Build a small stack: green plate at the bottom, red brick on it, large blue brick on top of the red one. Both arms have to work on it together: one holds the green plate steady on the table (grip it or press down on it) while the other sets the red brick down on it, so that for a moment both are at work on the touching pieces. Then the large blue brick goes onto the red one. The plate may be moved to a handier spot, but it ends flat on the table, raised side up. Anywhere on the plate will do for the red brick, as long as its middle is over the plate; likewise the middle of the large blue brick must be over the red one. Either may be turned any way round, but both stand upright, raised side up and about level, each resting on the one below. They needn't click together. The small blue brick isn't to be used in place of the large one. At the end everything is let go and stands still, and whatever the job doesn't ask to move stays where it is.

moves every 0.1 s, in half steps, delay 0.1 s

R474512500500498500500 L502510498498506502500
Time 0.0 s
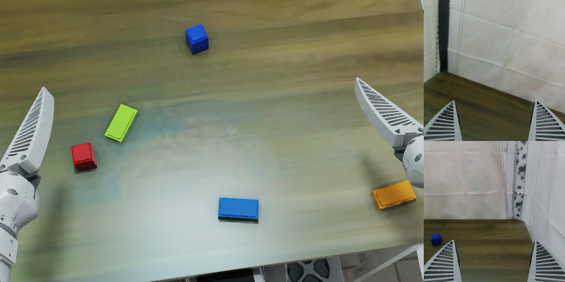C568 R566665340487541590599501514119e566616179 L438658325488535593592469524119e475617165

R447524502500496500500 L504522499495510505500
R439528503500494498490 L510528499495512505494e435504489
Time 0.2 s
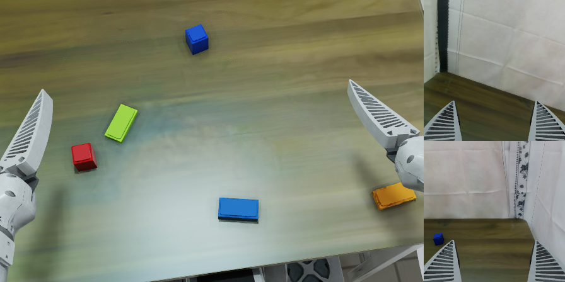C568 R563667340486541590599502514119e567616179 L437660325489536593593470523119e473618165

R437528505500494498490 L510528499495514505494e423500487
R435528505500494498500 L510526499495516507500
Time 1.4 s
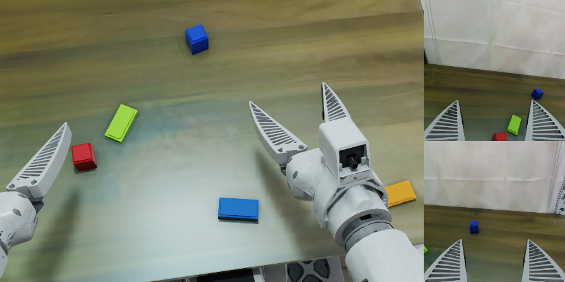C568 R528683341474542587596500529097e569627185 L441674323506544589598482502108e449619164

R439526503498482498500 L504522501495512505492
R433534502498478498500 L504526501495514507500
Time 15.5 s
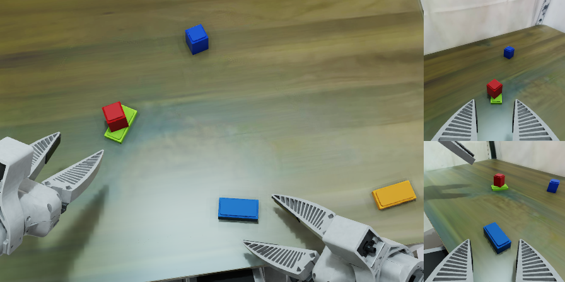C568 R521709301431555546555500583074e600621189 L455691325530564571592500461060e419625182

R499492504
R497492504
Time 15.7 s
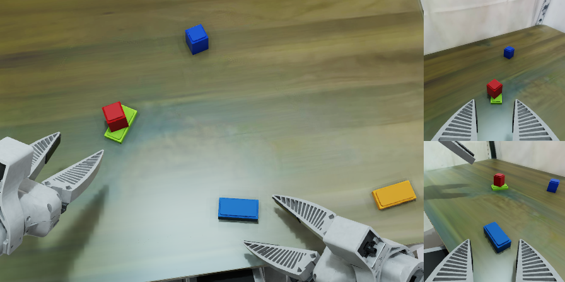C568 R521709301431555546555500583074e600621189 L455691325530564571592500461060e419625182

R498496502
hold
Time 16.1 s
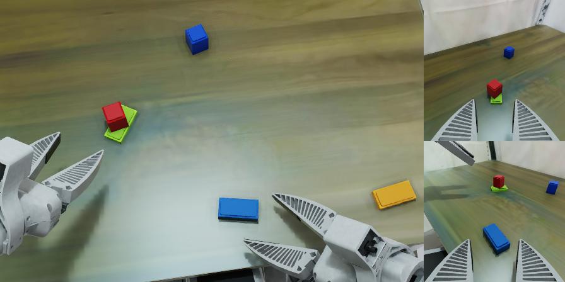C568 R521708302430555547555499583074e600621189 L455691325530564571592500461060e419625182

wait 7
R486512510
R475520519
R480526525
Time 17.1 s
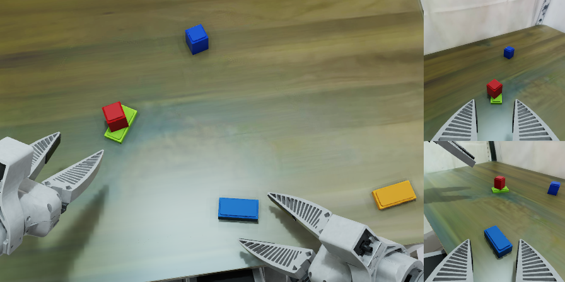C568 R518709303430554547556500583074e599623190 L455691325530564571592500461060e419625182

R489522521
R492518515500500498495
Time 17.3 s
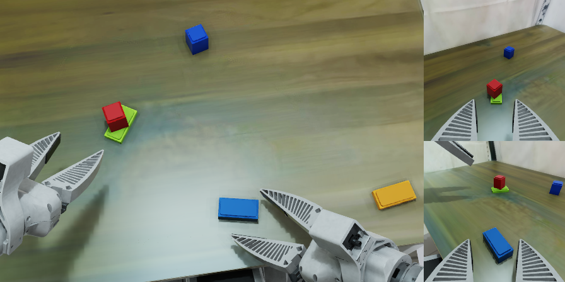C568 R516711304430554547556500583074e599626191 L455691325530564571592500461060e419625182

R490518511498500498495
R492516511
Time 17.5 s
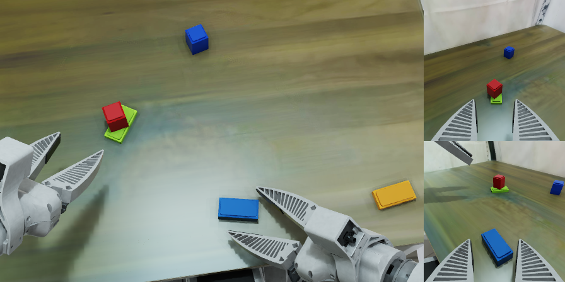C568 R515712306430554547556501583069e598628192 L455691325530564571592500461060e419625182

R495514509
R497514508
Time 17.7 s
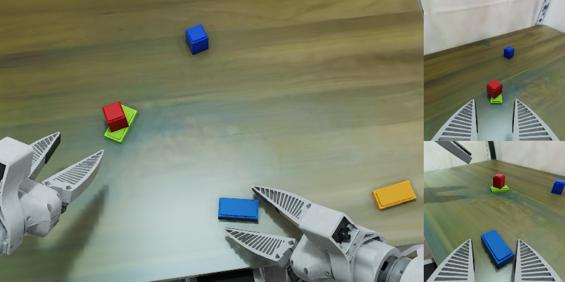C568 R514713307430554547556501583069e597629193 L455691325530564571592500461060e419625182

R497514508
R495514507
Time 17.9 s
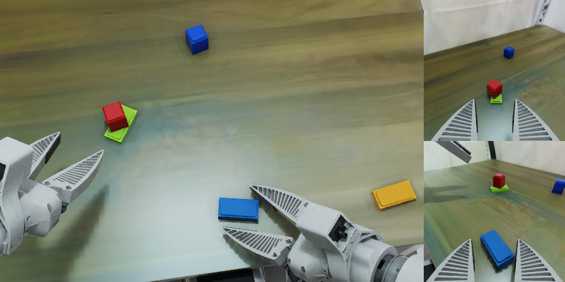C568 R513713307430554547556501583069e597630194 L455691325530564571592500461060e419625182

R495514507
R499512504
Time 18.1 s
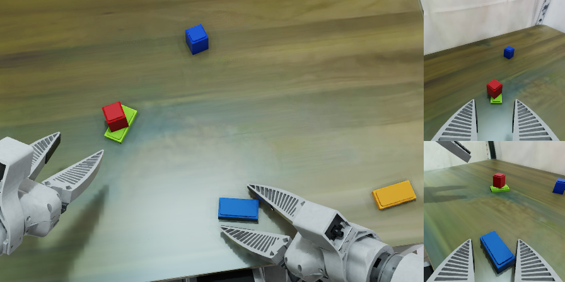C568 R512714308430554547556501583069e597631194 L455691325530564571592500461060e419625182

R504508503500500498495
R504506501500500498495
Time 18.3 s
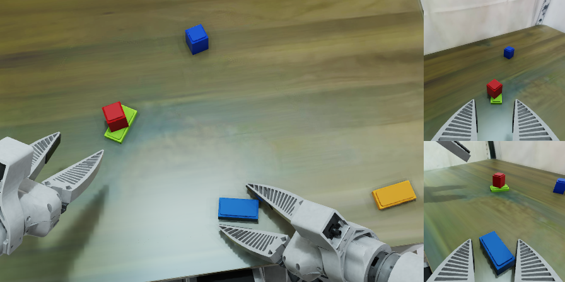C568 R512714308430554547556501583068e596631195 L455691325530564571592500461060e419625182

R502506500500500498495
R502504500500500498495
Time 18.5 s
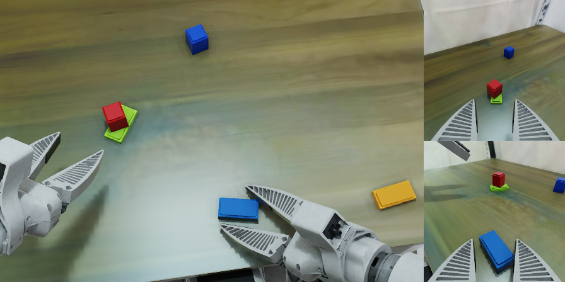C568 R512715308430554547556501583063e596631195 L455691325530564571592500461060e419625182

R502504500500498498495
R502504500500500498495
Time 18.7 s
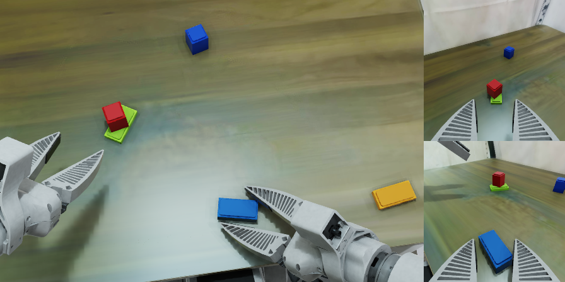C568 R512715308430554547556501583058e596631195 L455691325530564571592500461060e419625182

R502504500500500498495
R502502498500500500495
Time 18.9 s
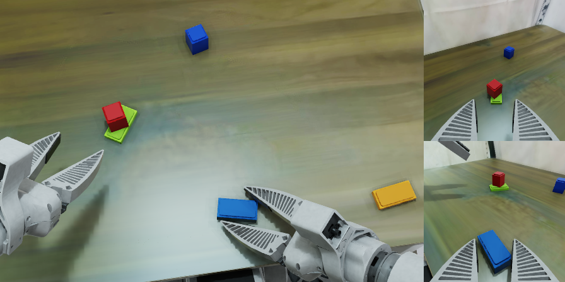C568 R512715308430554547556500583054e596631195 L455691325530564571592500461060e419625182

R500502498500500500495
R500502500500500500495
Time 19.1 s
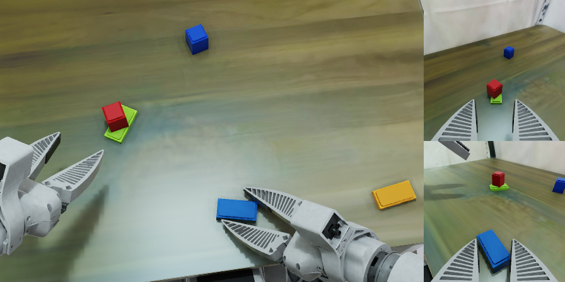C568 R512715308430554547556500583051e596631195 L455691325530564571592500461060e419625182

R500502500500500500495
R500502498500500500495
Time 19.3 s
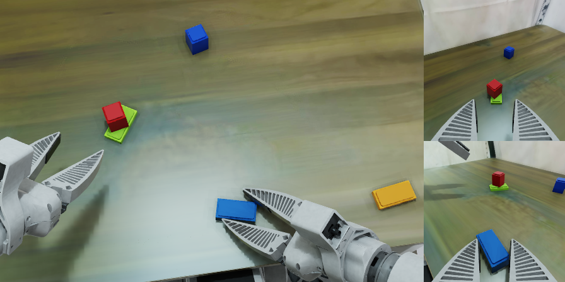C568 R512715308430554547556500583048e596631195 L455691325530564571592500461060e419625182

R500502498500500500495
R500500500500500500495
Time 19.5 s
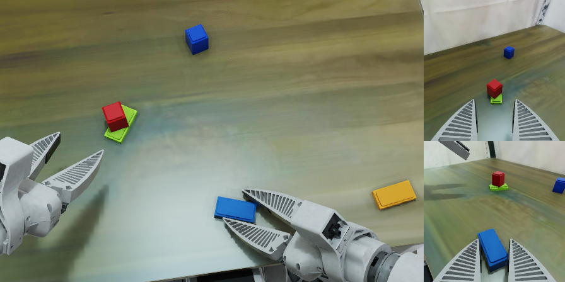C568 R512715308430554547556500583044e596631195 L455691325530564571592500461060e419625182

R500500500500500500495
R500500500500500500495
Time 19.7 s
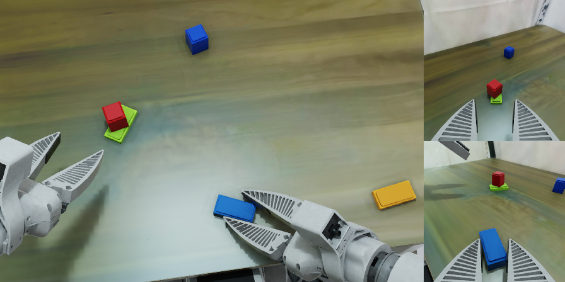C568 R512715308430554547556500583041e596631195 L455691325530564571592500461060e419625182

R500500500500500500495
R500500500500500500495
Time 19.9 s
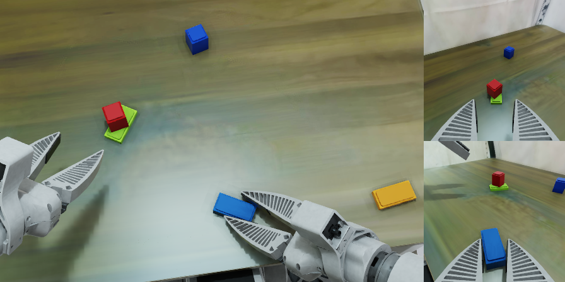C568 R512715308430554547556500583037e596631195 L455691325530564571592500461060e419625182

R500500500500500500495
R500500500500500500495
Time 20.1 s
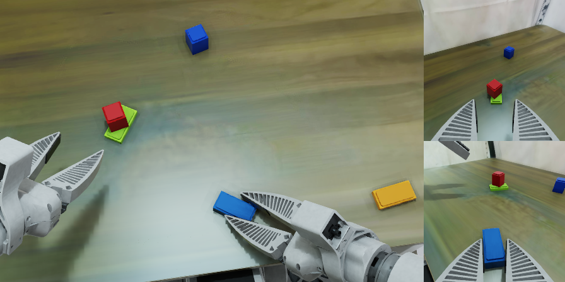C568 R512715308430554547556500583034e596631195 L455691325530564571592500461060e419625182

R500500500500500500495
R500500500500500500495
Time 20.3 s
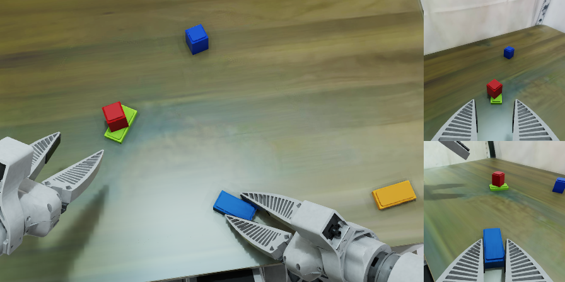C568 R512715308430554547556500583033e596631195 L455691325530564571592500461060e419625182

R500500500500500500495
R500500500500500500507
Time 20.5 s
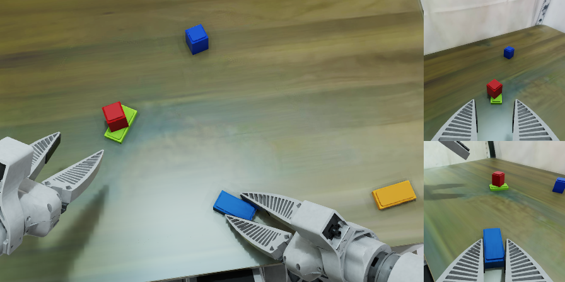C568 R512715308430554547556500583033e596631195 L455691325530564571592500461060e419625182

hold
hold
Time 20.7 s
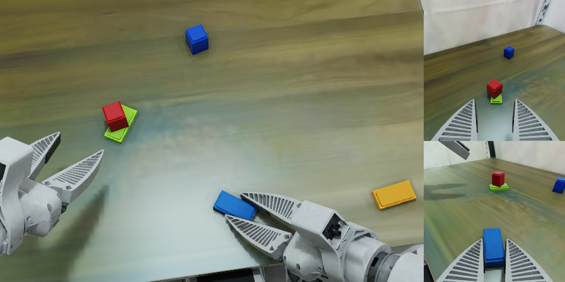C568 R512715308430554547556500583033e596631195 L455691325530564571592500461060e419625182

hold
R493474503
R489448508
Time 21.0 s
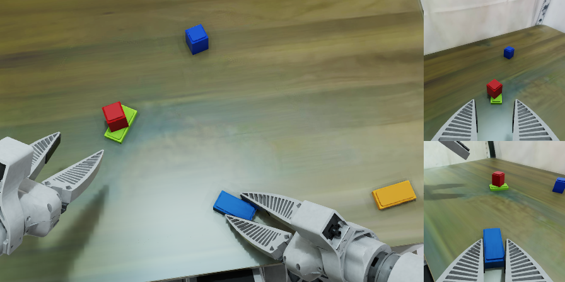C568 R512714308430554547556500583033e596631194 L455691325530564571592500461060e419625182

R473422522
R461414533
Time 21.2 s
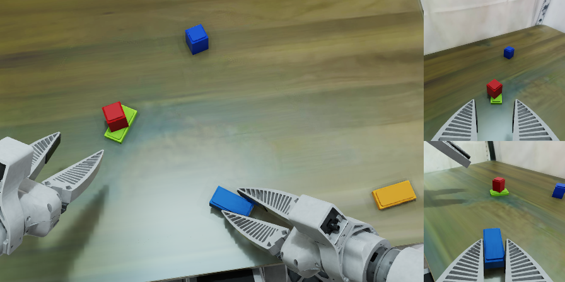C568 R510709309430555547556500583033e596631194 L455691325530564571592500461060e419625182

R447434543
R444460549
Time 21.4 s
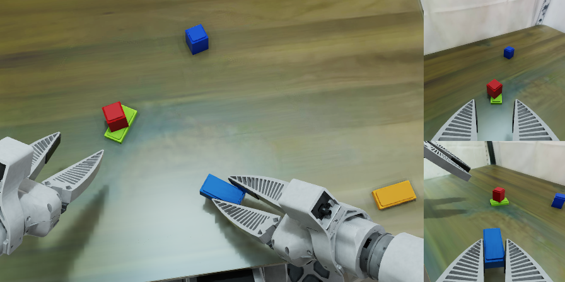C568 R506702312430555546556501583033e595633196 L455691325530564571592500461060e419625182

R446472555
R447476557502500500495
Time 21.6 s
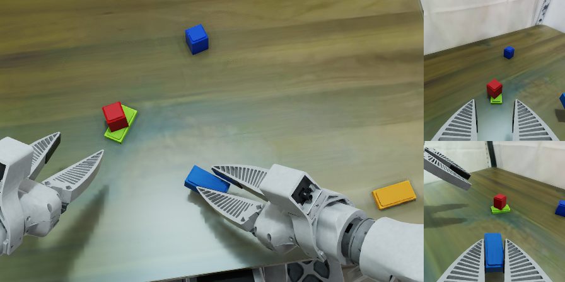C568 R498699317430555546555501583029e592639201 L455691325530564571592500461060e419625182

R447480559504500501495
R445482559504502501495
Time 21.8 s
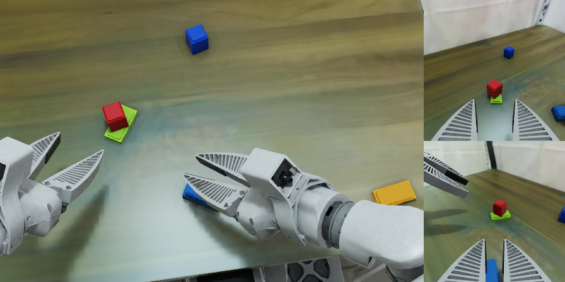C568 R492697321430555545555501584024e589644207 L455691325530564571592500461060e419625182

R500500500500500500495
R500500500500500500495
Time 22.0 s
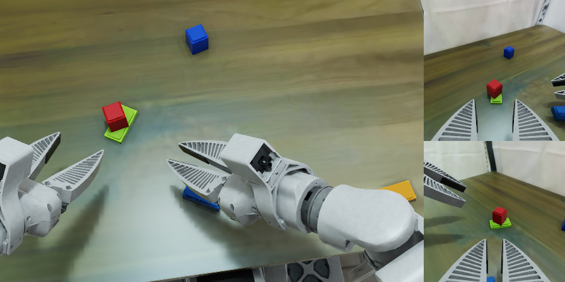C568 R490697324430555546556500583022e587646209 L455691325530564571592500461060e419625182

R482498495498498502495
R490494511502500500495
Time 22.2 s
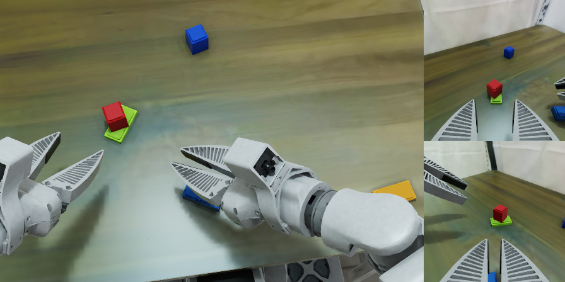C568 R490697322430555545555501584017e588646209 L455691325530564571592500461060e419625182

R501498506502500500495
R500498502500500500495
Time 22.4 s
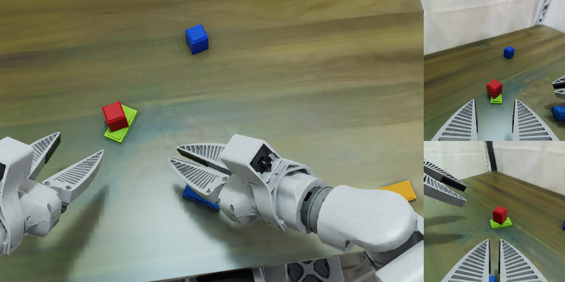C568 R489698323430555545555501584012e587647209 L455691325530564571592500461060e419625182

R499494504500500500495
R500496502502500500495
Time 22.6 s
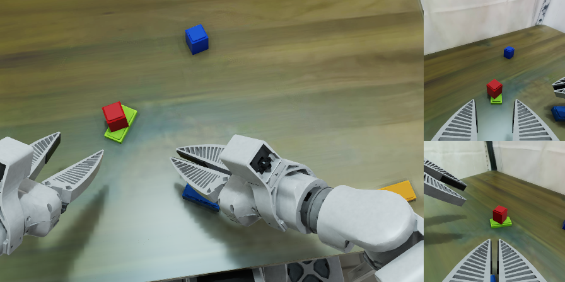C568 R489698323430555545555501583007e587647210 L455691325530564571592500461060e419625182

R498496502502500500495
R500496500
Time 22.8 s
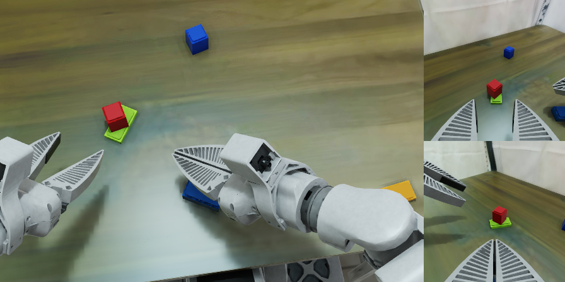C568 R489697324430555546555501583000e587647210 L455691325530564571592500461060e419625182

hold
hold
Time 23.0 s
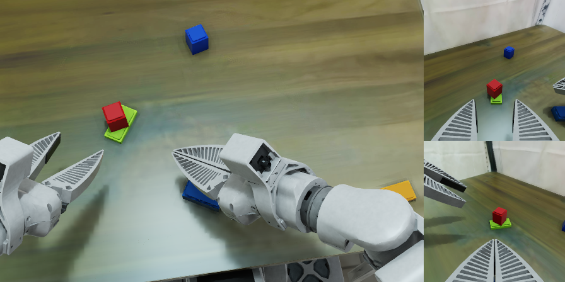C568 R489697324430555546555501584000e587647210 L455691325530564571592500461060e419625182

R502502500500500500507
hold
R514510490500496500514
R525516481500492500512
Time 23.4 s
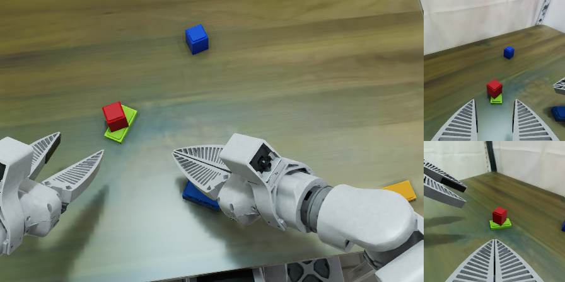C568 R491697324430555546555500584005e588646209 L455691325530564571592500461060e419625182

R533526466498486502528
R540530463500484502522
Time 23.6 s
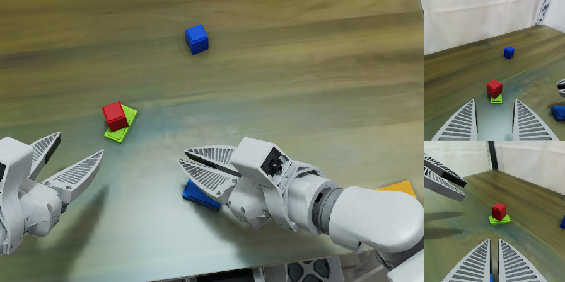C568 R495700321428555543551500586022e592644209 L455691325530564571592500461060e419625182

R524522471500488502511
R518518472498490502522
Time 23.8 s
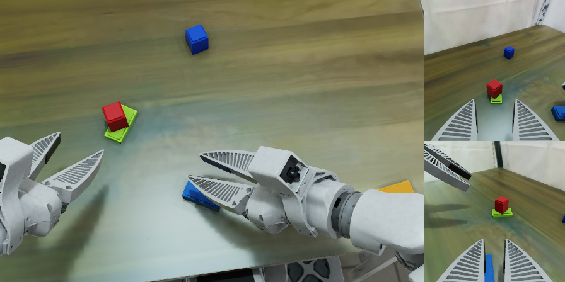C568 R497702319427555540548500588031e595643208 L455691325530564571592500461060e419625182

R524514477500490502521
R522516477500490502510
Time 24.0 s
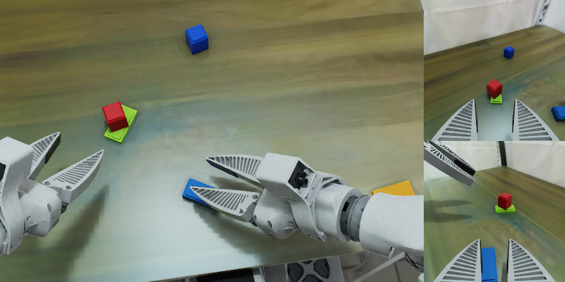C568 R501704317425555537544500590051e597642208 L455691325530564571592500461060e419625182

R517514480498492502500
R510508487
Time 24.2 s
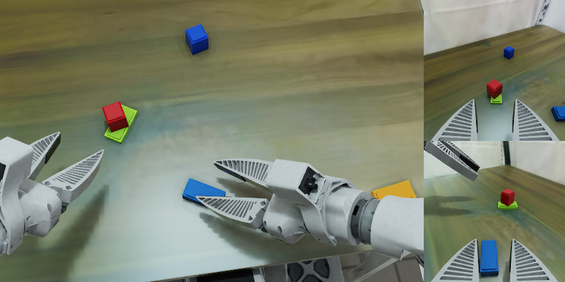C568 R502705315424555535542500591051e599641208 L455691325530564571592500461060e419625182

R508504489500496502514
R508502489500496502514
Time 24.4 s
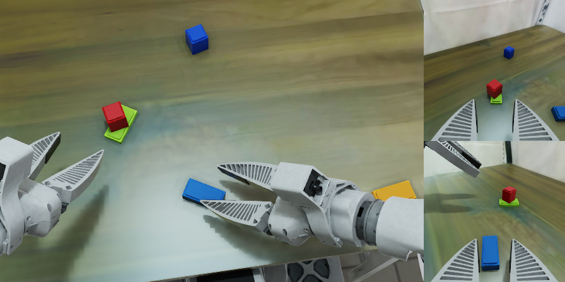C568 R503706314424555534541500591055e600640208 L455691325530564571592500461060e419625182

R507504491500496502507
R505504491
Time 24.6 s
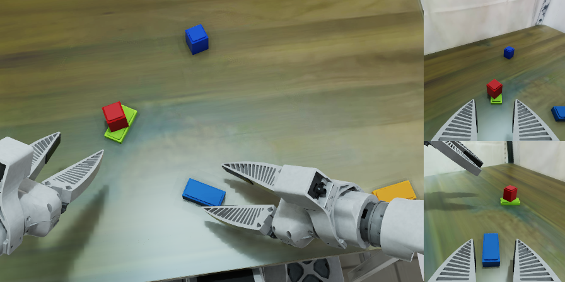C568 R504707313423555533539500592064e601640208 L455691325530564571592500461060e419625182

R507504491500496502500
R507502491
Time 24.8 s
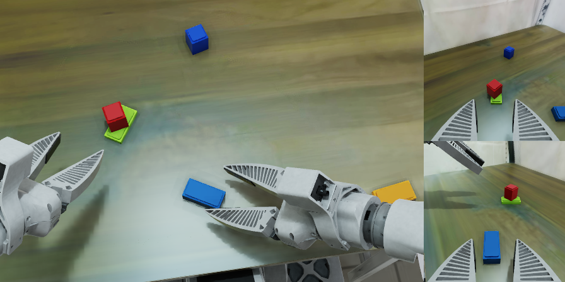C568 R505708312423555532538500592064e602639208 L455691325530564571592500461060e419625182

R505502495
R501500496
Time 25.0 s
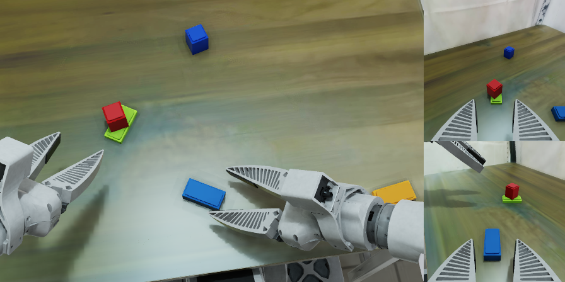C568 R506708312423555532538500592064e602639208 L455691325530564571592500461060e419625182

hold
R498496498
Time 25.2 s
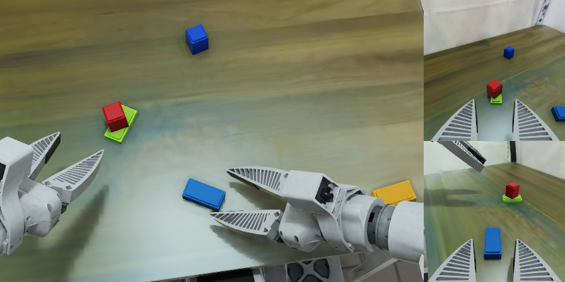C568 R506708312423555532538500592064e602639207 L455691325530564571592500461060e419625182

R498496498
hold
